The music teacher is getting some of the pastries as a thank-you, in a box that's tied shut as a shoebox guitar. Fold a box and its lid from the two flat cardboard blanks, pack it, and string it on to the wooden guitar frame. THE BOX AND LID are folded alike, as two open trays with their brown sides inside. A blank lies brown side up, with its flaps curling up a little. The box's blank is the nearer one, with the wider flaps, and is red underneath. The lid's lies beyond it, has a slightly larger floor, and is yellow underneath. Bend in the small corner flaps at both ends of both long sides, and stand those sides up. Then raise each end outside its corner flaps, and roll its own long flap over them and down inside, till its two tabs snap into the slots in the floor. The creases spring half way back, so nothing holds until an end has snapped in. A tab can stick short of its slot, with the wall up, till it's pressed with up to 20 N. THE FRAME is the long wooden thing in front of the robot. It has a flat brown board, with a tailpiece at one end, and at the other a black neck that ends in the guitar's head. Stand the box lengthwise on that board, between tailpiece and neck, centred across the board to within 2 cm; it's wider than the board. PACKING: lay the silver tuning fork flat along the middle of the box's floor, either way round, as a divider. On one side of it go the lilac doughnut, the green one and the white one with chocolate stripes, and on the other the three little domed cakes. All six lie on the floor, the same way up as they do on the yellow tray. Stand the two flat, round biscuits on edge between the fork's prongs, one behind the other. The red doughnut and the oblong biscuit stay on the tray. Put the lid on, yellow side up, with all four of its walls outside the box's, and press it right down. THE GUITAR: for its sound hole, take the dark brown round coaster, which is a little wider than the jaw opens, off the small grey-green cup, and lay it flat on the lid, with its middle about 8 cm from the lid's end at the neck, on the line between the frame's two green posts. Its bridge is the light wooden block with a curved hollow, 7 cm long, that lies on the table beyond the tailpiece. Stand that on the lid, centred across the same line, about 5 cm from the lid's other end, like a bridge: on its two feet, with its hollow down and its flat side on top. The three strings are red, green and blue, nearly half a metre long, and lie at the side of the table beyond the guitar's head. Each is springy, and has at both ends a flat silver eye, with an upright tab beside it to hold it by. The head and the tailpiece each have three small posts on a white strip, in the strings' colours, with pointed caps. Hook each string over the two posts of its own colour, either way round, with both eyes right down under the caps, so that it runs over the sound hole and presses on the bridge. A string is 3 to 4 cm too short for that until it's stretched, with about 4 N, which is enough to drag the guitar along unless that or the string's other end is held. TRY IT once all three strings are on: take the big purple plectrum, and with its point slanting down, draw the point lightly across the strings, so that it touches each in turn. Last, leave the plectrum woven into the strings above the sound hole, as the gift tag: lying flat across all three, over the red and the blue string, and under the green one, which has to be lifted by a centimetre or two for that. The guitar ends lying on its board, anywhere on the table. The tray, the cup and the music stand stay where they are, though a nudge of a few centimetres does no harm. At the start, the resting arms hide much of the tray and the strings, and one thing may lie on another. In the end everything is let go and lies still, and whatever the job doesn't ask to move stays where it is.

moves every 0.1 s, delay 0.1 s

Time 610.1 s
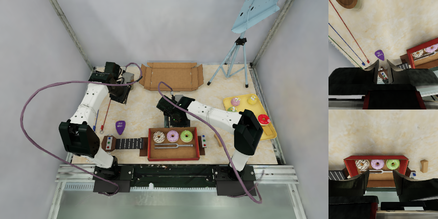C560 R510711348500593538600500499074 L438696373516593534591499459024

R533494508497498500500
R532494510498498501500
R536493514499499503500
R527491513500499504500
R525490515501499504500
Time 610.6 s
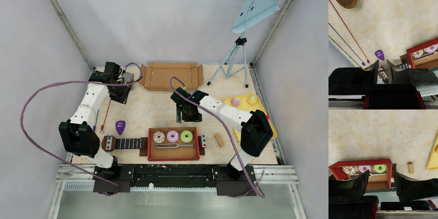C560 R526712354505594534600496496074 L438696373516593534591499459024

R524491516502498504500
R530493518501498504500
R525493515501498504500
R525491517502498504500
R524492517502497504500
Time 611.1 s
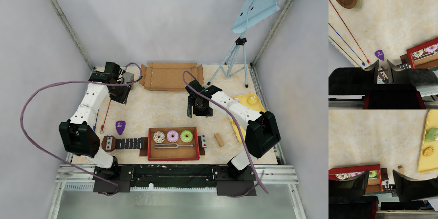C560 R539712361506594534600496493074 L438696373516593534591499459024

R529492519502498504500
R523492516502498504500
R524492517503498504500
R524492518503497504500
R529492521503498504500
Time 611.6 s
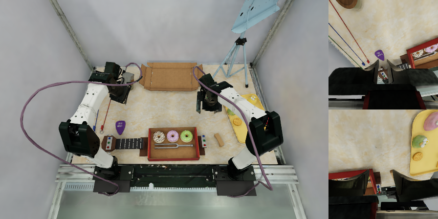C560 R551712367506594533600496492074 L438696373516593534591499459024

R523492518503498504500
R523492519503498504500
R523493522503497504500
R527493527503498504500
R522492526503498503500
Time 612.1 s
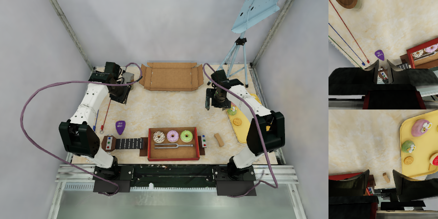C560 R564713372506595532599497490074 L438696373516593534591499459024

R521490528505498503496
R522489529505497503500
R528489532505498504500
R523489529505499504500
R524490529505498503500
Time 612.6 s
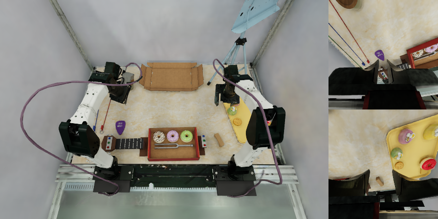C560 R577713380507595531599497487071 L438696373516593534591499459024

R524489529505497503500
R528488533505497503500
R524490527505498503500
R526492524504499503500
R525494524503499503500
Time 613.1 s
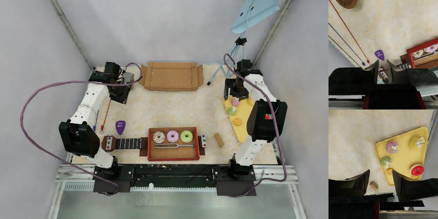C560 R590714388508594532599497485071 L438696373516593534591499459024

R527493529504499502500
R522494525504499502500
R515501517503499502500
R507505513503498503500
R504507514504498503500
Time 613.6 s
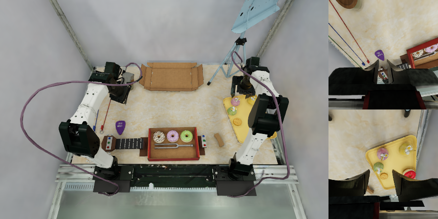C560 R599715393508594532598497483071 L438696373516593534591499459024

R502508515505499503500
R501507514505499502500
R502507511504499502500
R501508509503499502500
R501508508503500503500
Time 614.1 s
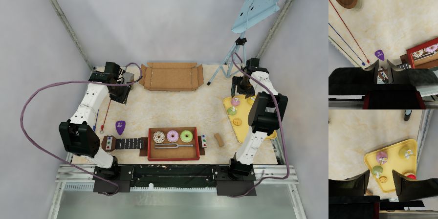C560 R601719396508594533599497484071 L438696373516593534591499459024

R501509508503500503500
R501508507503500503500
R499505507502499503500
R498502506502499503500
R497500506503499503500
